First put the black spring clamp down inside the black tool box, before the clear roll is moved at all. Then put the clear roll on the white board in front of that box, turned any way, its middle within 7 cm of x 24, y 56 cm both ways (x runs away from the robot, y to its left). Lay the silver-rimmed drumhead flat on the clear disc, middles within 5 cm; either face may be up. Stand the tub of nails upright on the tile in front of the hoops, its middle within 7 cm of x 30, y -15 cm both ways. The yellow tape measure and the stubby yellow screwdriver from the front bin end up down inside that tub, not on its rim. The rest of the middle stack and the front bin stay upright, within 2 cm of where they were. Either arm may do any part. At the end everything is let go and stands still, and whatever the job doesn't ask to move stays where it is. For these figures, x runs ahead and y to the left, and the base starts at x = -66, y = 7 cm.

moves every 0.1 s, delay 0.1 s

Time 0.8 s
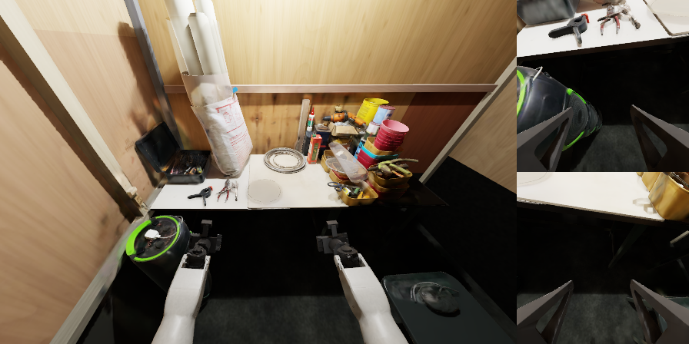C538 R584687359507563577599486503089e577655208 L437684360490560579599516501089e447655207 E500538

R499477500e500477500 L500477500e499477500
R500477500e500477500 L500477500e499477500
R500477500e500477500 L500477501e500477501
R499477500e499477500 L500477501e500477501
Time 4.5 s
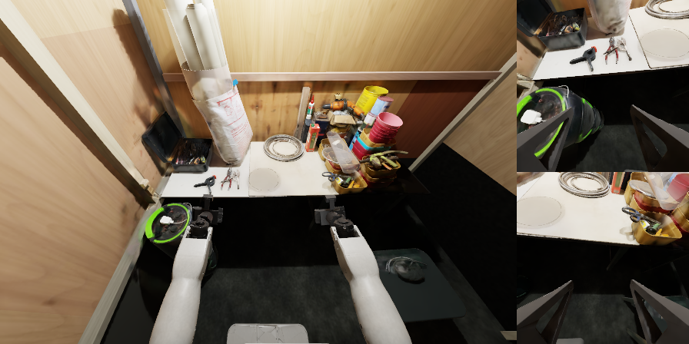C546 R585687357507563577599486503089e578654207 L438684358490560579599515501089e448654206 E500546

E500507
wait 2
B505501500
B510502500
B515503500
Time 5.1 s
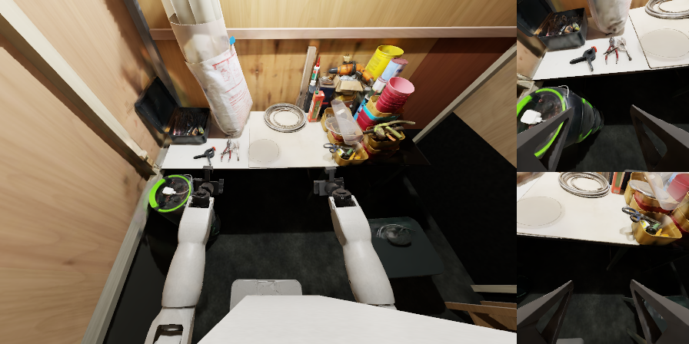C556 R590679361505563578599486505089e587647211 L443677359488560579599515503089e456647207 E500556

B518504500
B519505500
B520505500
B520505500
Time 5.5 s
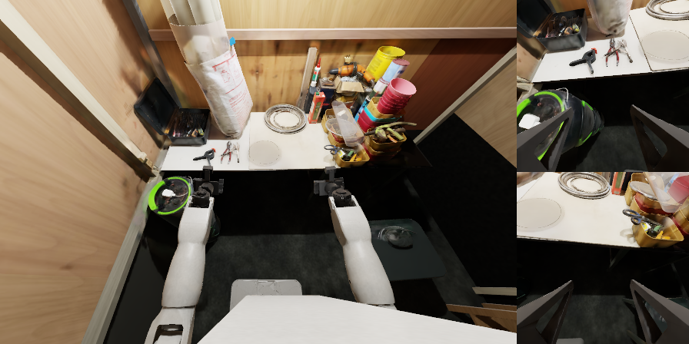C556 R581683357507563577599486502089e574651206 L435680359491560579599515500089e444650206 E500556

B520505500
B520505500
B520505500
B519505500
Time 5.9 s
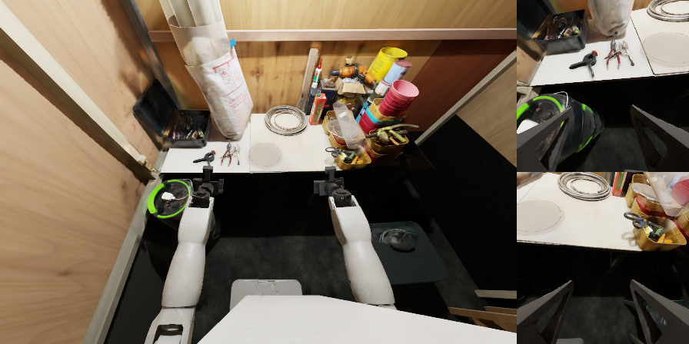C555 R584683365505563577599486505089e581650214 L437680363489560579599515502089e450650211 E500556

B519505500
B519506501
B520506500
B520506500
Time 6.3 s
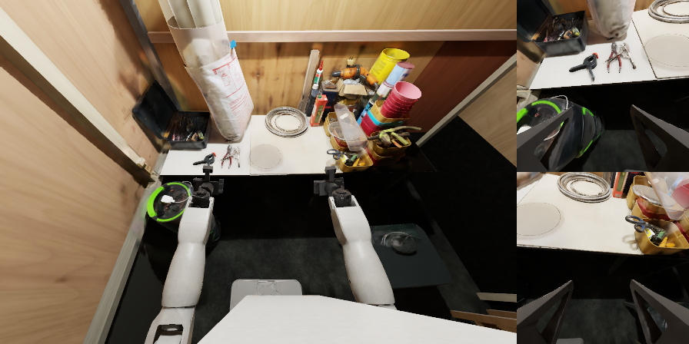C556 R583685356507563577599486502089e575653206 L436682358491560579599515500089e445653205 E500556

B520505500
B520505500
B520505500
B520505500
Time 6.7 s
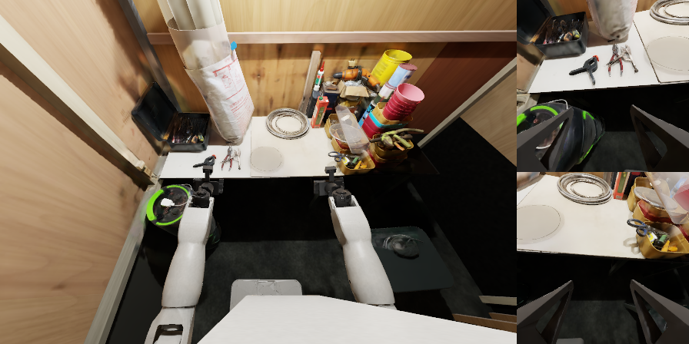C556 R586683362507563577599486502089e579651211 L439680363490560579599515500089e449651211 E500556

B520505500
B520505500
B519506500
B519506500
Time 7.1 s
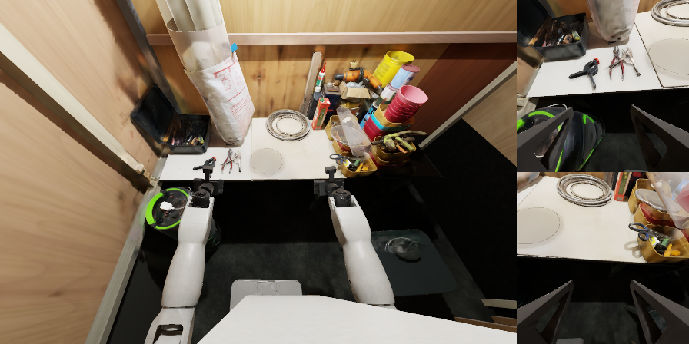C556 R585684362507563577599486503089e579651212 L438681363490560579599515501089e449651210 E500556

B519506500
B520505500
B520505500
B520505500
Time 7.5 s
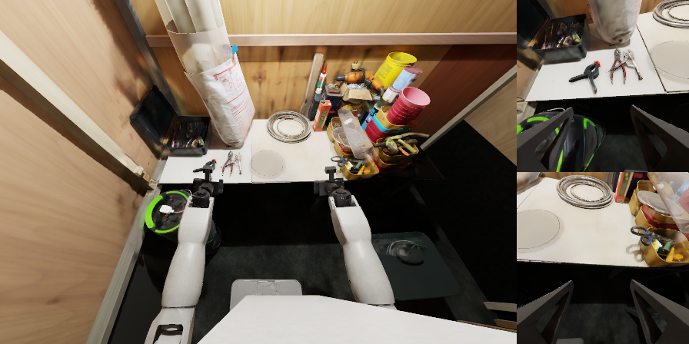C555 R587684365506563577599486504089e583652214 L441681364489560579599515502089e453652212 E500556

B520505500
B520505500
B520505500
B520506500
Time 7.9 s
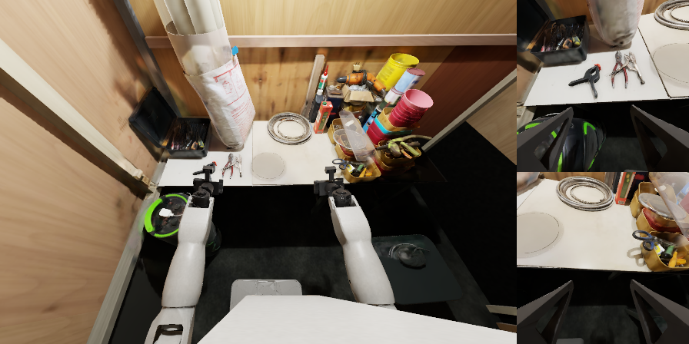C555 R586685364506563577599486503089e581653214 L440682364490560579599515501089e451653212 E500556

B519506500
B519506500
B519505500
B520505500
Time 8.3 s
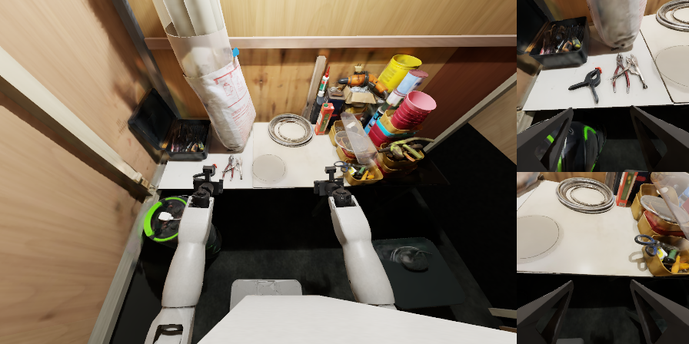C556 R590682366507563577599486502089e583650215 L443680367490560579599515500089e452650215 E500556

B520505500
B520505500
B520505500
B520505500
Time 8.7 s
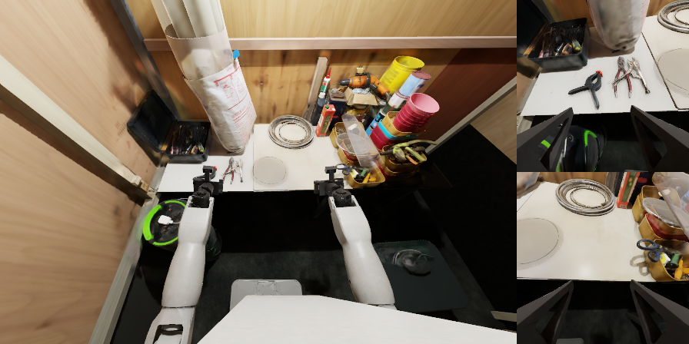C556 R585682363507563577599486502089e578650212 L438680364490560579599515500089e448650212 E500556

B520506500
B520506500
B519506500
B519505500
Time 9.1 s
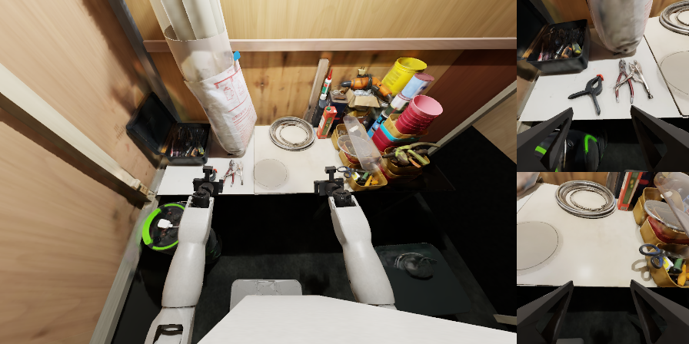C555 R584682363507563577599486503089e578650212 L438680363490560579599515501089e448650211 E500556

B519505500
B520505500
B520505500
B520505500
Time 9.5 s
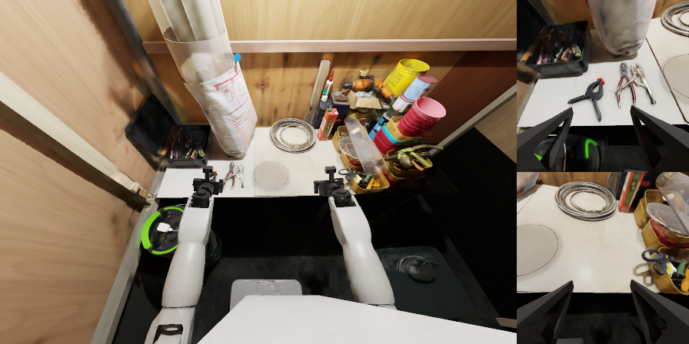C556 R585682362507563577599486503089e579650211 L439679363490560579599515500089e448650210 E500556

B520505500
B520505500
B520506500
B520506500
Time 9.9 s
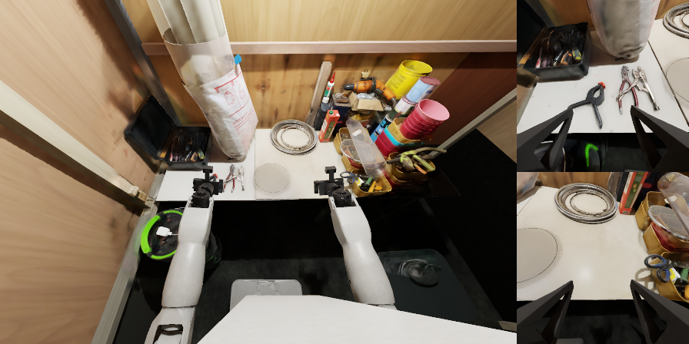C556 R586682363506563577599486503089e580650212 L439680363490560579599515501089e450650211 E500556

B519506500
B519505500
B519505500
B520505500
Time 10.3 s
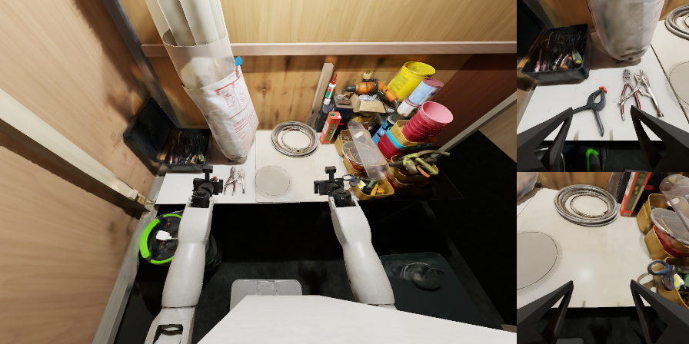C556 R587683362506563577599486503089e581651211 L440680362490560579599515501089e451651209 E500556

B520505500
B520505500
B520506500
B520506500
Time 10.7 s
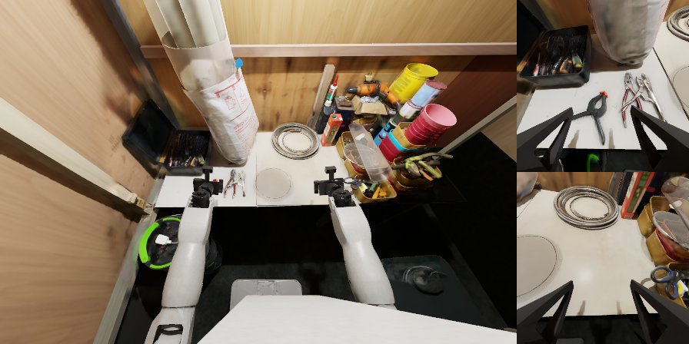C556 R584682360507563577599486503089e577649209 L437679360490560579599515501089e447649208 E500556

B520506500
B520505500
B520505500
B519505500
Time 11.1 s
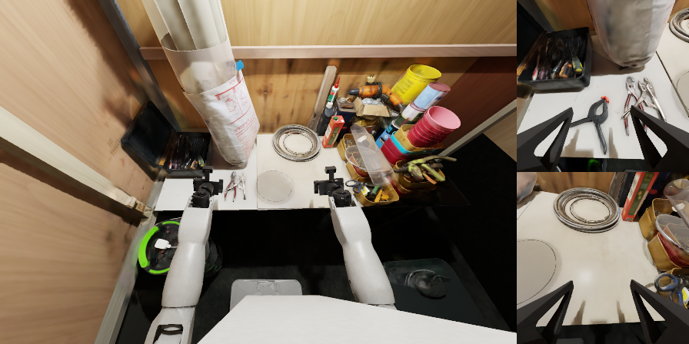C555 R587680360506563577599486503089e582648209 L440678360490560579599515501089e451648208 E500556

B519505500
B519505500
B520505500
B520505500
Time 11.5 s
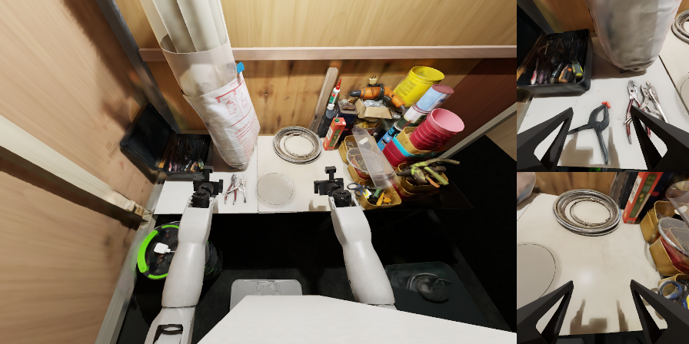C556 R584682359507563577599486502089e577649208 L437679360490560579599515500089e446649208 E500556

B520506500
B520506500
B520506500
B520505500
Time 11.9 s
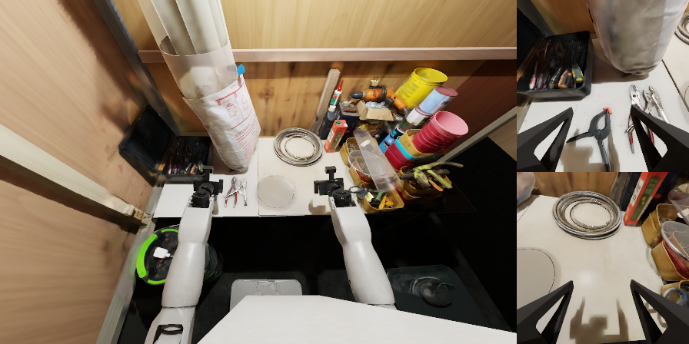C556 R587685358507563577599486503089e581653208 L440683359490560579599515501089e451653206 E500556

B520505500
B520505500
B519505500
B519505500
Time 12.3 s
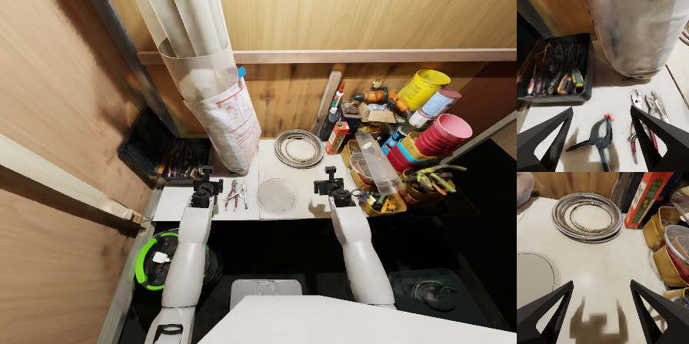C556 R585681361507563577599486502089e578648210 L438678363491560579599515500089e447648210 E500556

B519506500
B520506500
B520506500
B520505500
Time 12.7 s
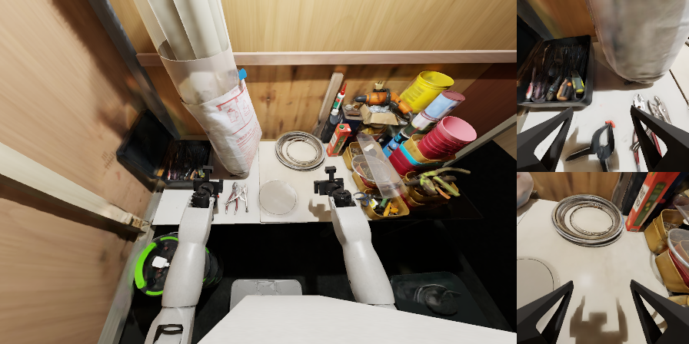C556 R585686362507563577599486503089e579654211 L438684362490560579599515501089e449654210 E500556

B520505500
B520505500
B520505500
B520505500
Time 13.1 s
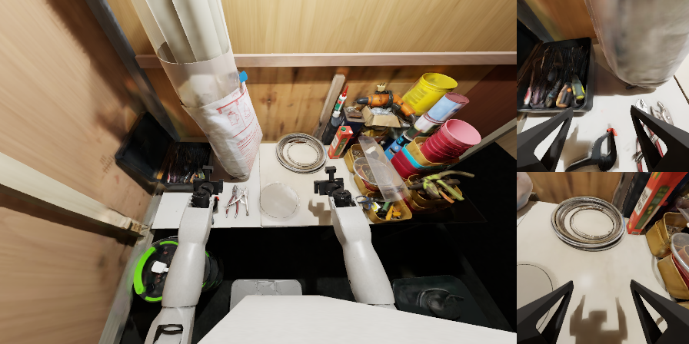C556 R583681360507563577599486503089e577649210 L437679361490560579599515501089e447649209 E500556

B520505500
B519506500
B514505500
B510504500
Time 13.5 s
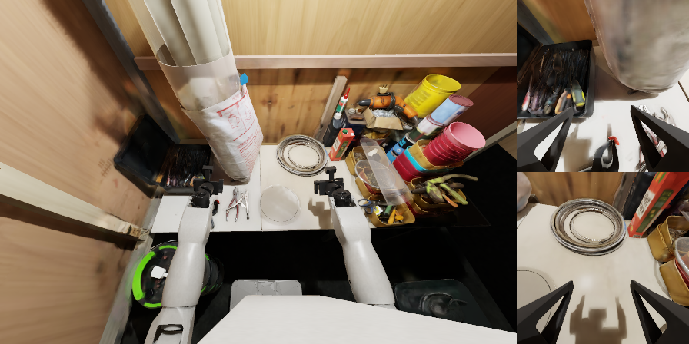C555 R587683361507563577599486503089e581651210 L441681361490560579599515501089e451651209 E500556

B505502500
hold
hold
hold
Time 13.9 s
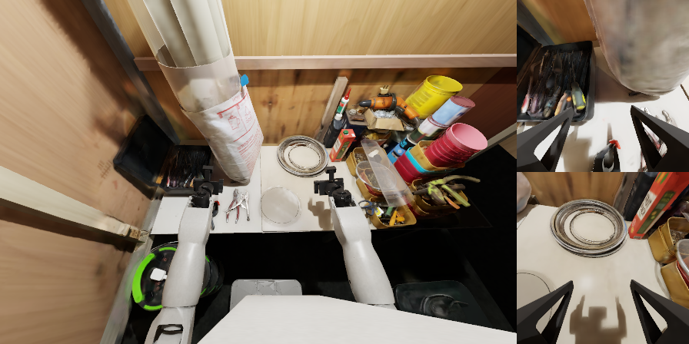C555 R585683362506563577599486503089e580651211 L439680361489560579599515501089e450651209 E500556

L501503486500498499494
L503507471501496498494
L503511463501494497500
L506517459500495496493
L506515460500495496493
